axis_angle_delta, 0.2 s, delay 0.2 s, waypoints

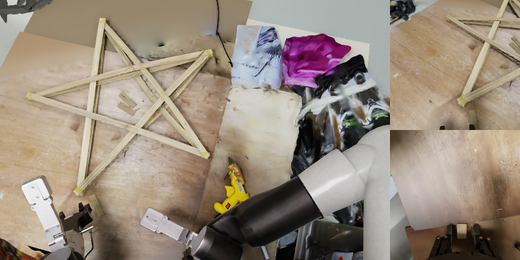R 236 -23 20, 16 17 -97, 72 -70 0, 34. L 381 224 100, 61 10 -79, 17 -99 1, 40. Camera 169 -12 987, 35 -10 -93, -28 -96 0

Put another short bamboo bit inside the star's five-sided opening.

right position: 0.1 0.0 -0.3; rotation: -0.10 -0.47 0.88 0.4; gripper: 3.4
left position: 0.0 0.0 0.0; rotation: -0.71 0.09 -0.70 0.1
